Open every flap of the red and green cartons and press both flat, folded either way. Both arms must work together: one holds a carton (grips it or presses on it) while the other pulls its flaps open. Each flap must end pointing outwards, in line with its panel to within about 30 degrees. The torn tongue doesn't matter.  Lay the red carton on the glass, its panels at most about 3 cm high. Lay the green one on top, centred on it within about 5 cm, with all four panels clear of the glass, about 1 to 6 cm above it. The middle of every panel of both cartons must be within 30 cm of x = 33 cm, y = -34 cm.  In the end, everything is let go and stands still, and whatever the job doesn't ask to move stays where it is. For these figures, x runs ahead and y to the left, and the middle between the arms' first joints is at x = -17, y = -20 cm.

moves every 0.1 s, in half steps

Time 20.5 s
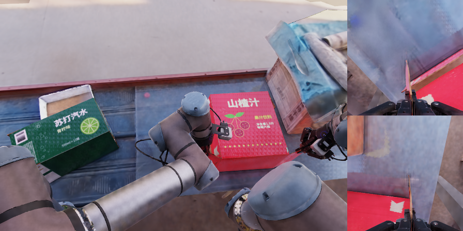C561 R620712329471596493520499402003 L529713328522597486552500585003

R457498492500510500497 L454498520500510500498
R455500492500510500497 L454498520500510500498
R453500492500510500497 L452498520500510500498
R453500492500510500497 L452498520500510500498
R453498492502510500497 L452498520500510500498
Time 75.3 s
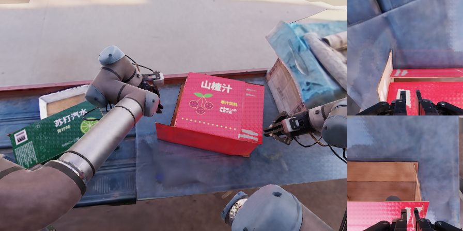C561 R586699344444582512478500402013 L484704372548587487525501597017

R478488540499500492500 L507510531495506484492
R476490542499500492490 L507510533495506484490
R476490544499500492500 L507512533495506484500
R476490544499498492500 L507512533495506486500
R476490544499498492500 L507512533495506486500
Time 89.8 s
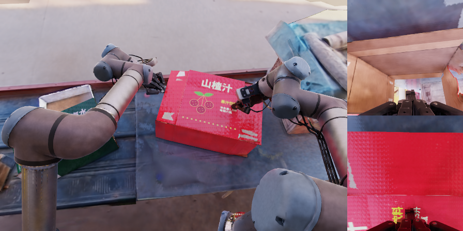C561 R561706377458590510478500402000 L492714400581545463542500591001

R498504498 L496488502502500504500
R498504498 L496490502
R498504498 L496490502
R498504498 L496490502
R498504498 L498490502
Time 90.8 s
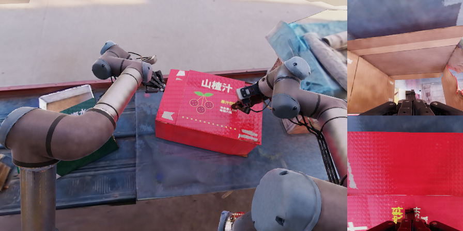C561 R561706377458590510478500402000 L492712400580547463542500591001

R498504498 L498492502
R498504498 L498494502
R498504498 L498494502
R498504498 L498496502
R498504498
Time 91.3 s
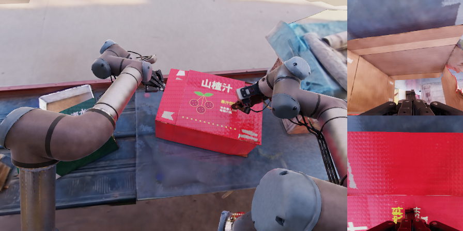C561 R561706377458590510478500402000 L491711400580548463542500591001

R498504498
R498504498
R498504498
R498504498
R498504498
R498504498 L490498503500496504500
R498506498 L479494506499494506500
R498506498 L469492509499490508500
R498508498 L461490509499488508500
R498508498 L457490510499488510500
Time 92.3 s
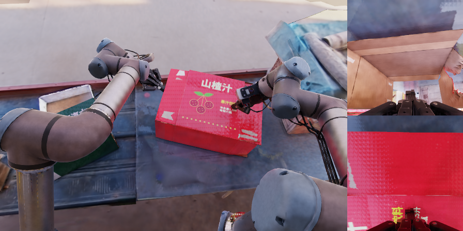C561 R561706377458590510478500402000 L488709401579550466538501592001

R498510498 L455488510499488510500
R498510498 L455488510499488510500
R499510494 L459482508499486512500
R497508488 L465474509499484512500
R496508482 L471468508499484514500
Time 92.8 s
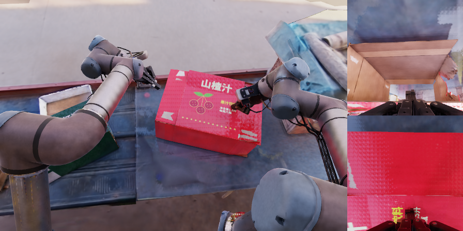C561 R561706376458590510478500402000 L482707403579555471532504595001

R494506477 L475462506499482514500
R494506477 L477460506499482514500
R496506478 L480460504499482514500
R494508471 L478460504499482514500
R493510465 L476462502499482516500
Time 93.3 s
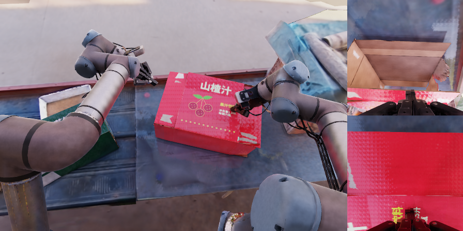C561 R560706373458590510478500402000 L478701404577560478523506597001

R492510459 L474462500499482516500
R492512455 L472462500501480516500
R490512455 L472462498501480516500
R492512459 L474466498501482514500
R492514459 L471474491499486512500
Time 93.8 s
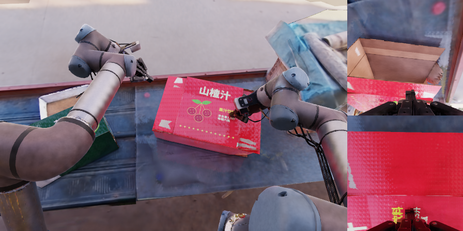C561 R558707367458590509478500402000 L474695404573567486513508599001

R493516461 L469480485499488510500
R494518459 L464486481499490508500
R492518459 L462490477499492508500
R492520459 L460492474499492506500
R492520459 L460494472499492506500
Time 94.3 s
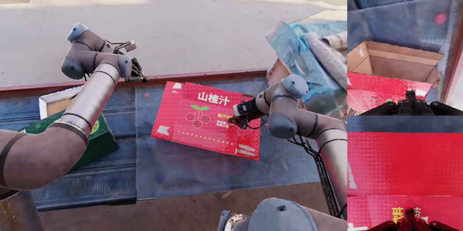C561 R557710361458590509478500402000 L469692401571570489507508599001

R492520459 L460494472499492506500
R493516465 L466496477499494506500
R493516467 L466496477499494506500
R493520467 L466498475499494506500
R493522467 L462498473500494504500
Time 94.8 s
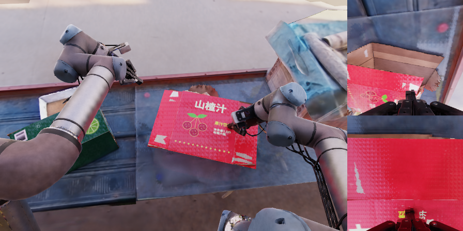C561 R556712356458590509478500402000 L463691398569572492503508600001

R491524465 L460498472500494504500
R491526465 L460498470500492504500
R491526463 L460498470499492506500
R491528463 L460498470499492506500
R491528463 L460498470499492506500
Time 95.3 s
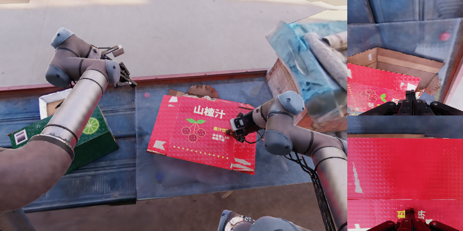C561 R554716350458590509478500402000 L457690394567574494499509600001

R494522471 L468500477500494504500
R494524473 L468500477500494504500
R494526475 L468500477500496504500
R494530473 L464500475499494506500
R494532473 L462498473499494506500
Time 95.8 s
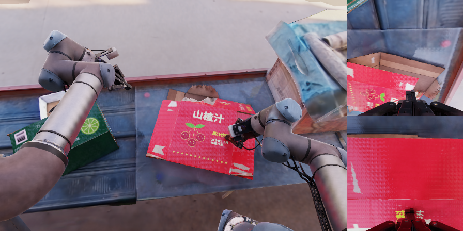C561 R553720346458590509478500402000 L452690390566575496496508600001

R494534471 L460498470499494506500
R492534471 L460498470499494506500
R492536471 L460498470499494506500
R492536471 L460500470499494506500
R494528477 L468500475498494504500
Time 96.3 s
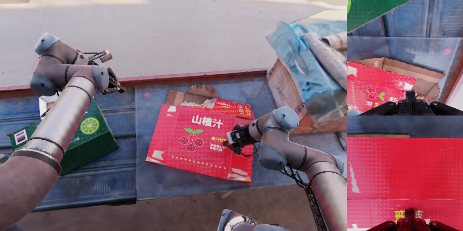C561 R552725342458590509478500402000 L446689386564577498493508599001

R496528480 L468500475498494504500
R497530484 L466500475500494504500
R497532484 L464500473500494504500
R497534484 L462500473499494506500
R495536484 L460498472499494506500
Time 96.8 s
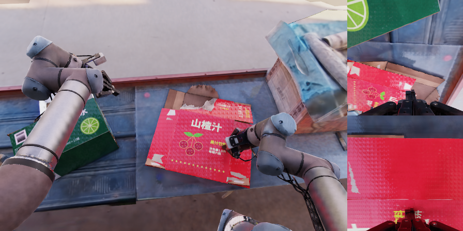C561 R552729339458590509478500402000 L441689382562579500490508599001

R495536484 L460498470499494506500
R495538484 L460498470499492506500
R495538484 L461500468499492506500
R497530486 L468500475500494504500
R497526488 L468500477500494504500
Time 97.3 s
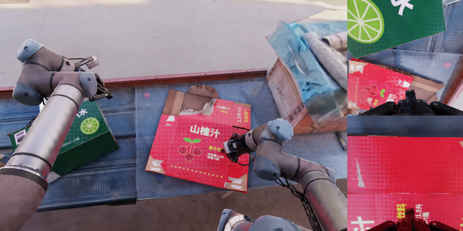C561 R551735337458590509478500402000 L435688378559580502486508599001

R499524490 L466500477500494504500
R499524492 L464500475500494504500
R499524494 L462500473497494506500
R499524494 L460500470497494506500
R499524494 L461500468497494506500
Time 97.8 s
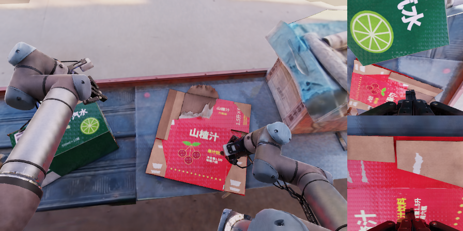C561 R551738336458590509478500402000 L430688374557582504483508598001

R499524494 L461498468499494506500
R499524494 L461498468499492506500
R499520494 L468500475500494504500
R498520496 L468500475500494504500
R498518496 L468500477500494504500
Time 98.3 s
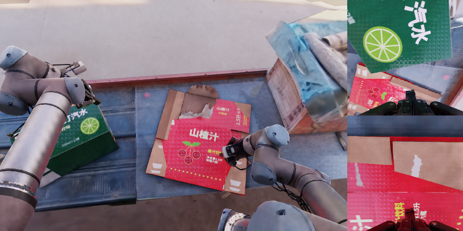C561 R551741335458590509478500402000 L424687370555583505479507598001

R500518496 L464500475500494504500
R500518496 L462500473500494504500
R500520498 L460500470497494506500
R500520498 L460500470497494506500
R498520498 L461498468499494506500
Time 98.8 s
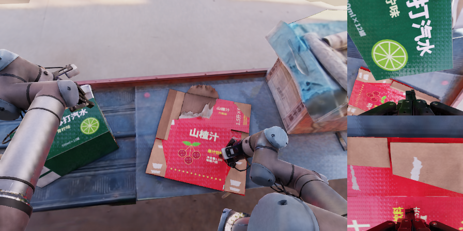C561 R551744335458590509478500402000 L418686367553585507476507597001

R498520498 L460498470499494506500
R498516498 L468500475500494504500
R500502500 L470500477500494504500
R502490504 L472500477500494504500
R501480506 L472500477500496504500
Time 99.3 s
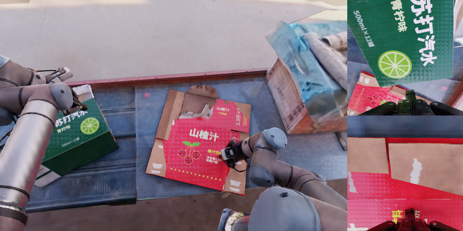C561 R550745334458590509478500402000 L413686363550586509473506596001

R501474508 L474500480498496504500
R503472510 L476502480
R503472510 L477502482498496502500
R501474510 L479502484
R501476508 L481502484500496502500
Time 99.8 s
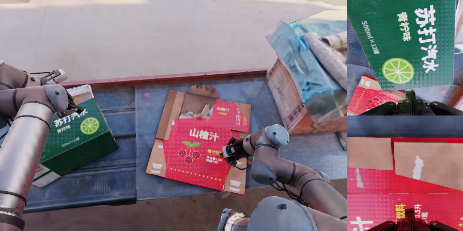C561 R551741336458590509478500402000 L410685360549587509471506595001

R501480508 L483502486
R501482506 L483502486
R501482506 L485502489500498502500
R501484506 L487502489
R501486506 L489502491
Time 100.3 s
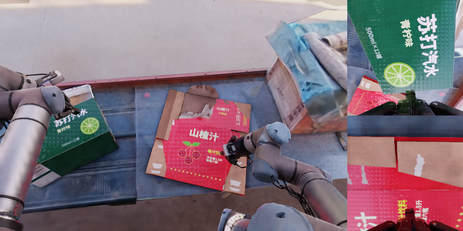C561 R551739336458590509478500402000 L407685359548587510469506595001

R499486506 L491502491500498502500
R499488506 L491502491
R500488504 L493502493
R500490504 L493502493
R500490504 L493502493
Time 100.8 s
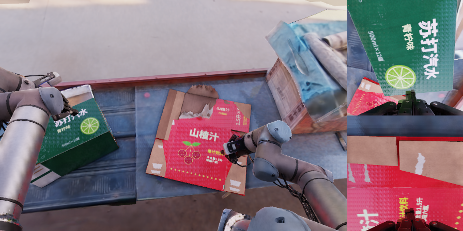C561 R551737337458590509478500402000 L406685358547588510469506595001

R500490504 L493502493500498502500
R500490504 L495502493
R500492504 L495504493
R502492504 L495502493
R502492504 L494502495
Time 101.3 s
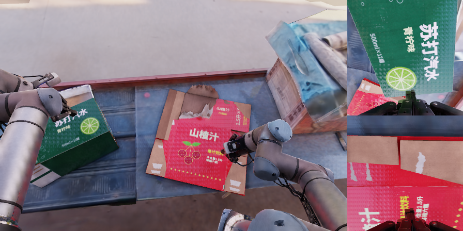C561 R551736337458590509478500402000 L405685357546588511468505595001

R502490504 L492502495
R502490504 L492502495
R500492504 L494504495
R500494504 L496502496
R500496504 L498502498
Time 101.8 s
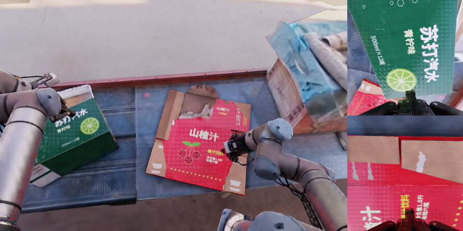C561 R551735338458590509478500402000 L404685356546588511468505595001

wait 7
R490498503498498502500 L490506495500496502500
R477496506498496504500 L481510490500496504500
R467494509497494506500 L471512485499494506500
R459492512499494506500 L465512483499492506500
R455492512499494508500 L462514481499492506500
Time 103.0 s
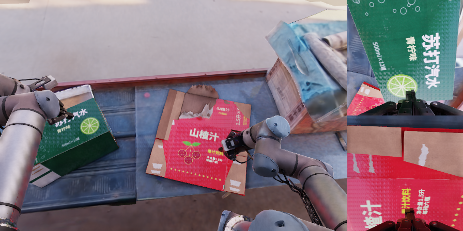C561 R548734339456590507480499402000 L401687354544589511466505594001

R453490514499494508500 L460514480499492506500
R453490514499494508500 L460514480499492506500
R452490516499492508500 L460514480499492506500
R465492511499494506500 L469510485502494504500
R465492511499494506500 L469510485502494504500
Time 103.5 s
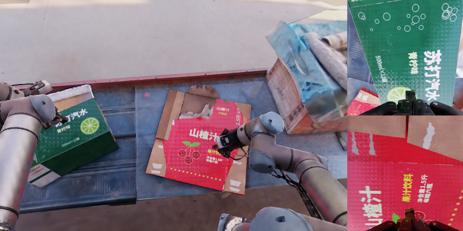C561 R541733341453588506484498401000 L395689351541590512462505592001

R463492511499494506500 L467510483502494504500
R459492512499494508500 L465512483501494506500
R457492514499494508500 L462512481499494506500
R455490514499494508500 L460514480499494506500
R453490514497494508500 L460514480499494506500
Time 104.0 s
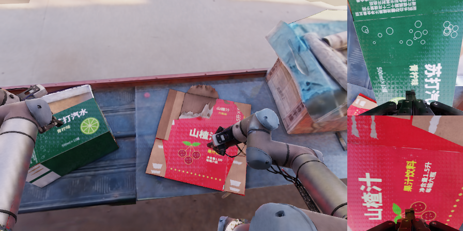C561 R535732343449586504487497401000 L390691349539591514459504591001

R453490514497494508500 L460514480501492506500
R453490514497494508500 L460514480501492506500
R453490514499494508500 L460514480501492506500
R453490514499494508500 L458514480501492506500
R452490516499492510500 L458514480499492506500
